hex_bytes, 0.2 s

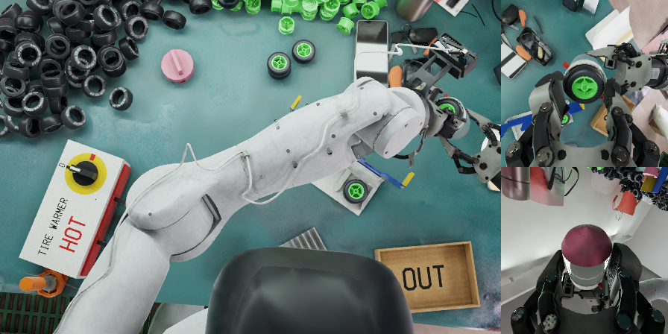R 366 1088 265, -65 15 75, -69 31 -66, 60. L 329 1024 271, 63 75 23, 64 -33 -69, 48. Camera 1299, 0 99 17, 100 0 0

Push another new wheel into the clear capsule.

7EE7FE8048047EF7FDD788348047BE8077EB801F1A
